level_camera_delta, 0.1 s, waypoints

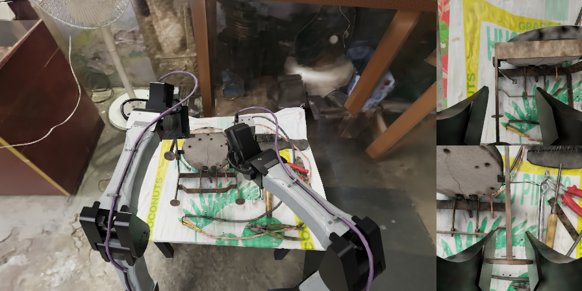R 64 638 452, -3 63 77, 100 -2 6, 36. L -150 586 514, 5 73 68, 100 -6 -1, 58. Camera 854, -1 78 62, 100 2 0

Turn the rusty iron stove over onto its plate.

R498498501499499502464 L483504450491493507509
